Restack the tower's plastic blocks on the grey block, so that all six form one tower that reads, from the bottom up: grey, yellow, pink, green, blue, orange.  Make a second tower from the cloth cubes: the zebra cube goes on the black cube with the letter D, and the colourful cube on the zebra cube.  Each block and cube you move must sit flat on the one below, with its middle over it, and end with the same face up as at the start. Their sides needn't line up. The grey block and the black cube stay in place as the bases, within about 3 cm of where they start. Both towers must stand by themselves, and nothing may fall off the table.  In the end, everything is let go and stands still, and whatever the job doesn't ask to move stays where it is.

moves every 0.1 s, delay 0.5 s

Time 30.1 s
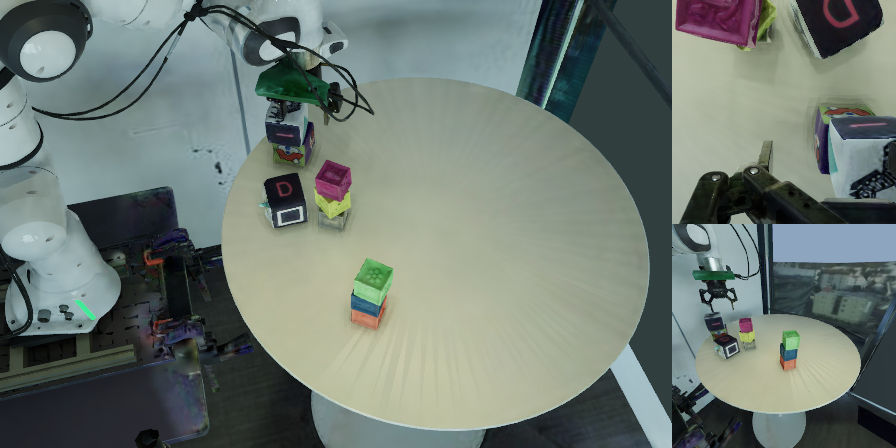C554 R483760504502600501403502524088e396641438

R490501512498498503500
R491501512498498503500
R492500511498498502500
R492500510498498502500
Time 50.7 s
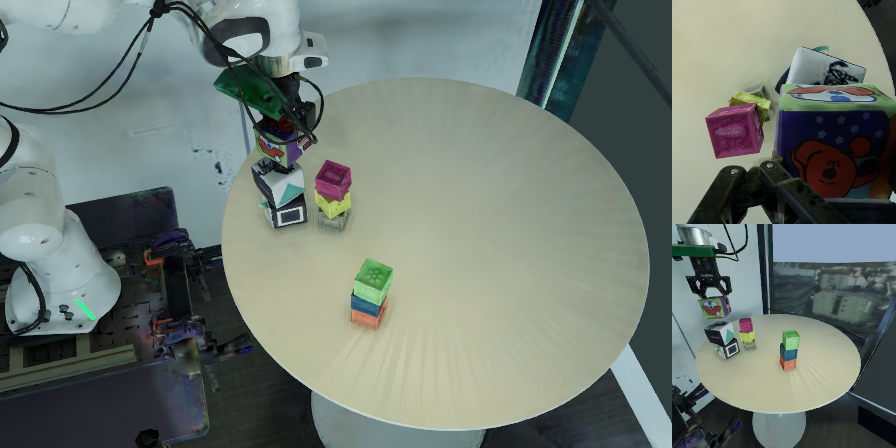C554 R475746479501600498419502559071e375637427

R496494500503497500490
R496493501503497500490
R496493501503497500490
R496493501503497500490
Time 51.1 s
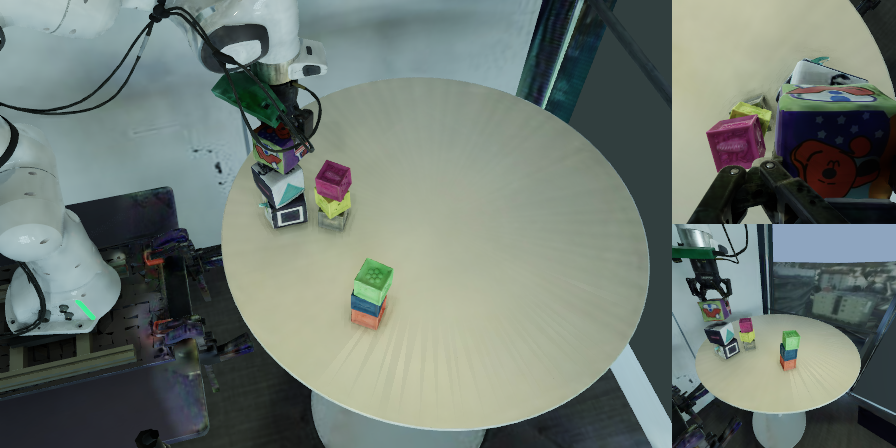C554 R474748476500600497420501561071e374637427

R497494500503498500490
R498496499
R498498499
hold
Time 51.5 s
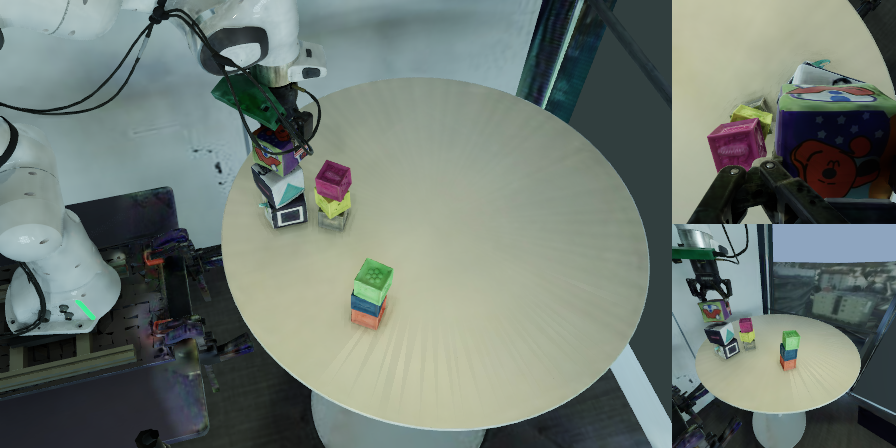C554 R474748476500600498420501560071e374637427

hold
R500501502
R500501502
hold
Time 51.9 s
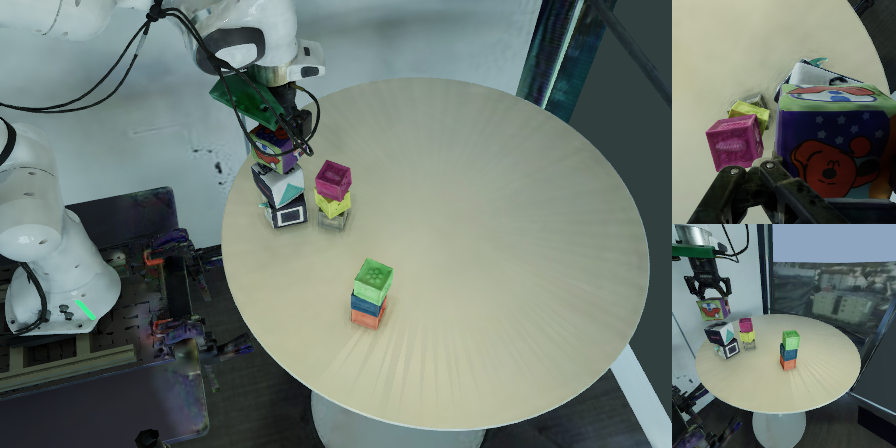C554 R473746476500600501419500559071e372637426

hold
hold
hold
hold
hold
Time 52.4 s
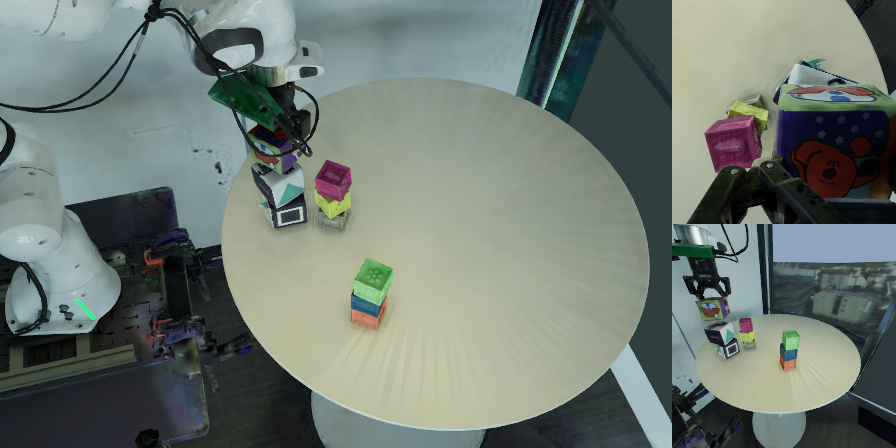C554 R473746476500600501419500558071e372637426

R505506502
R508511504
R508516504
R507519503
R505517502
R504515501
R503510501
R502507500
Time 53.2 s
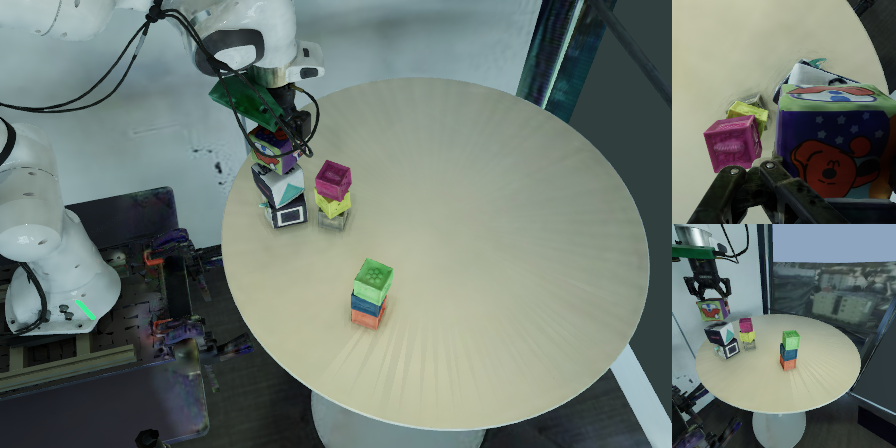C554 R473748476500600501419500558071e373637426

R502504500499500499516
R501503500499500499516
R501502500499500499516
R502502499499500499511
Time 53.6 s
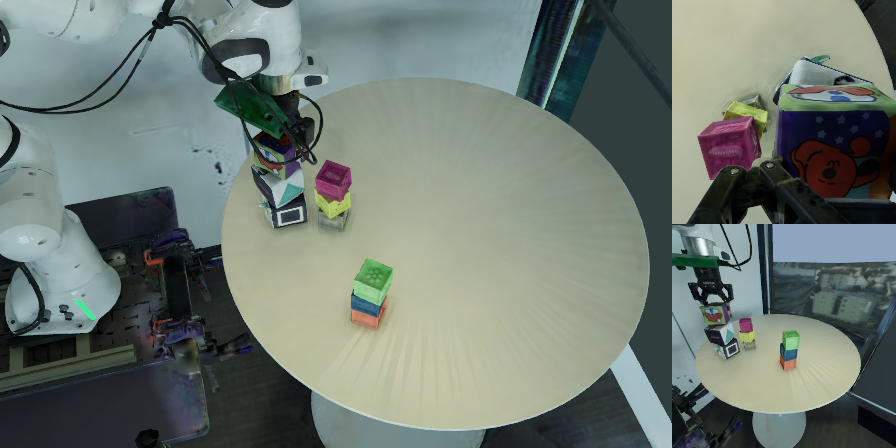C554 R474752477499600501419499558071e376637427

R502502499
R502502499
R501502499
R501502499
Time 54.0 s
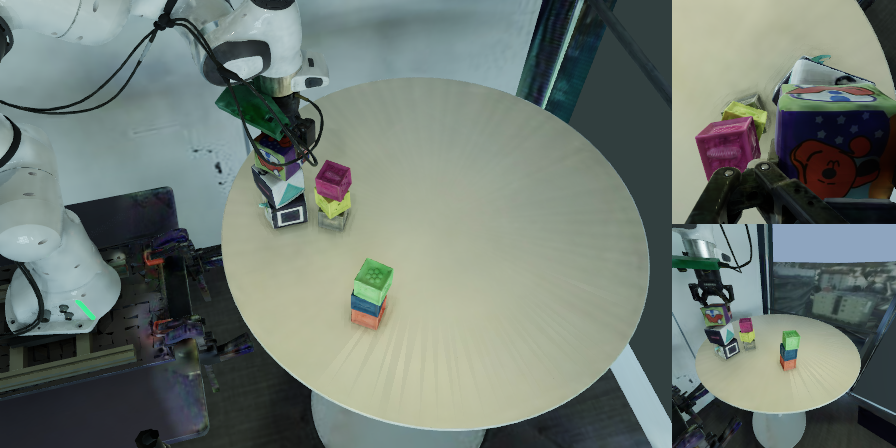C554 R474753477499600501419499558086e377637428

R501501498
hold
hold
hold
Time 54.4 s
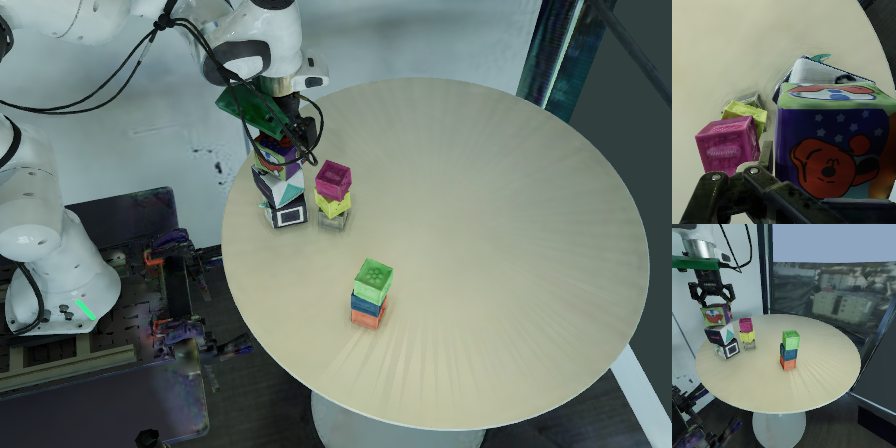C554 R474753477499600501419499558087e377637428

R497489499
R494478498
R496463496
R496450494
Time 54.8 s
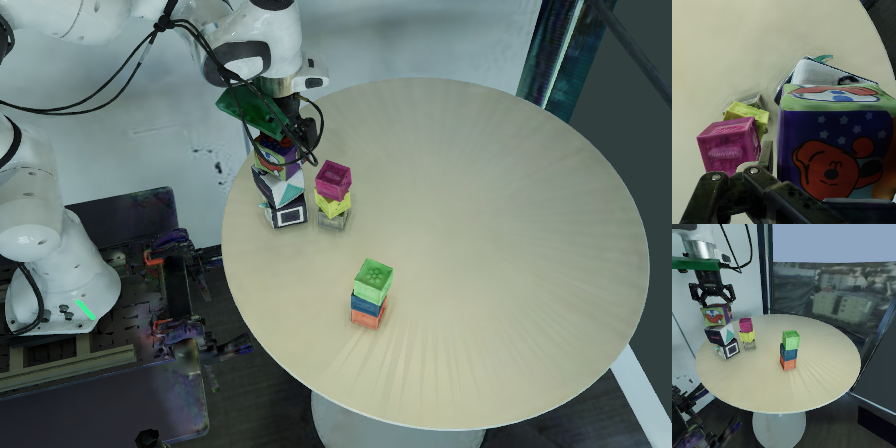C554 R475753477500600500419500558087e377637428

R502449485500499501500
R508455477
R515471466500497502500
R520486458500496503500
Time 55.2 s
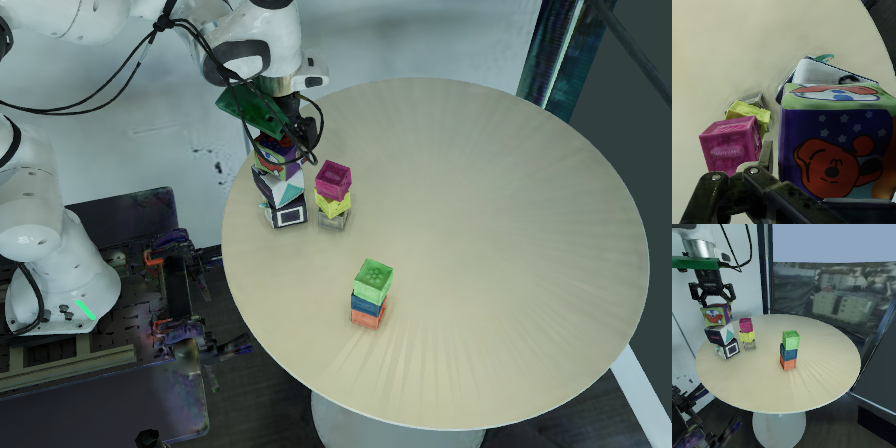C554 R475751477501600500419501558087e375637427

R520495459500495504500
R521503460500495504500
R522507462500495504500
R525510462500494504500
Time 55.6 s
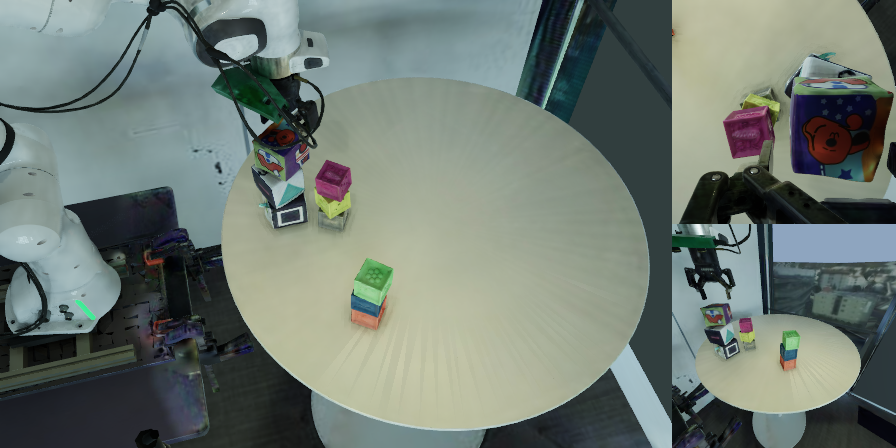C554 R478739473503600500419503559087e371637425

R520507473500495503500
R523508473500495502500
R526509472501495501500
R529511467501494501500
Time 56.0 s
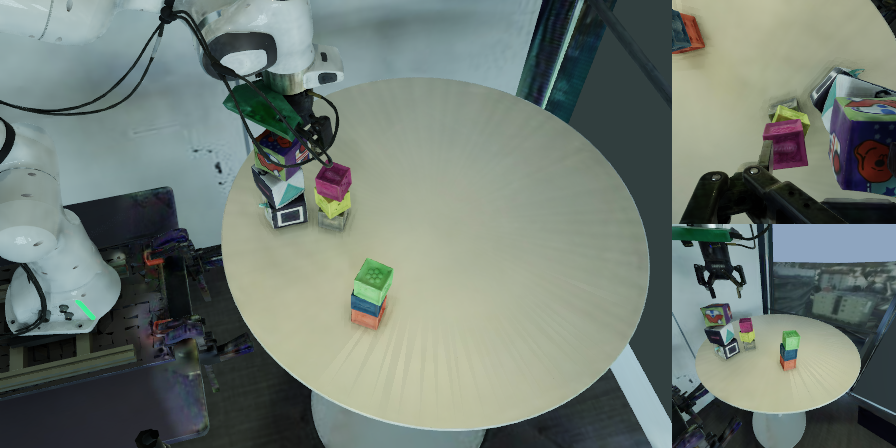C554 R484740460503600500418502558087e373637425

R524508473501495501500
R525509471501495501500
R527510470501495501500
R530511465501495501500
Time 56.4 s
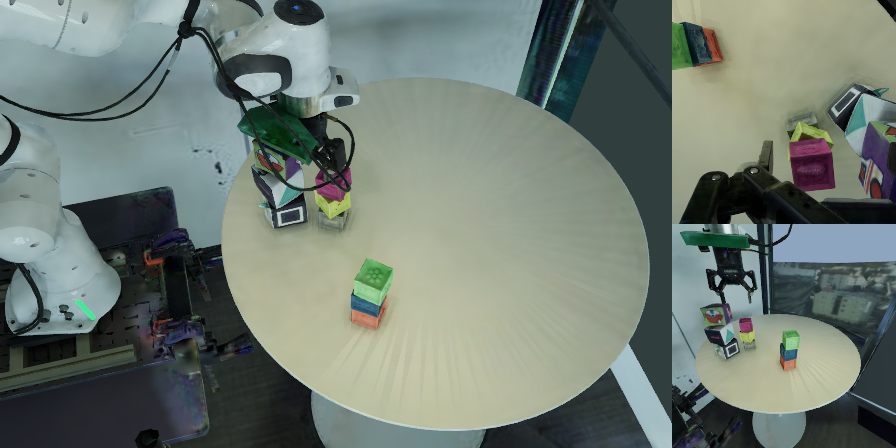C554 R489743452501600499417501556087e378637424

R525508472501496501500
R526510470500496501500
R527510469500495501500
R530512465500494501500
